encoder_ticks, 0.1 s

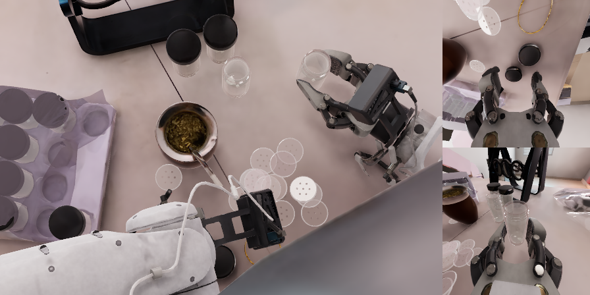R joints -109 -51 68 -92 -66 -1 -32, 353 -214 66, 90 42 -7, 42 -91 0, 42. L joints 3 -71 33 -113 30 1 -57, 223 49 49, 2 -6 -100, -97 24 -4, 63. Camera 197 17 978, 13 -8 -99, -49 -87 0
813,1470,2821,997,1300,2039,1685,42,2082,1239,2422,767,2393,2054,1395,63

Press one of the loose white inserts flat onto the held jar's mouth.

813,1470,2821,997,1300,2039,1685,26,2155,1237,2370,746,2380,2220,1370,64
